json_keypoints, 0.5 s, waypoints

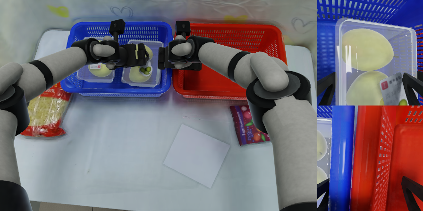R 549 -15 77, 40 19 -90, 8 -98 -17, 88. L 556 122 84, 45 -37 -81, -7 -92 38, 88. Camera 88 -14 826, 37 6 -93, 5 -100 -5
{"right": {"points": [501.0, -37.9, 184.9, 545.1, 37.8, 86.6, 553.7, -68.5, 68.2]}, "left": {"points": [502.1, 166.5, 181.2, 552.3, 72.3, 104.1, 559.8, 172.4, 63.0]}}

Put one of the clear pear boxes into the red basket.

{"right": {"points": [501.8, -21.9, 183.3, 545.0, 55.8, 85.9, 554.4, -51.9, 66.1]}, "left": {"points": [502.6, 157.5, 180.7, 553.0, 63.3, 103.4, 560.0, 165.0, 62.1]}}
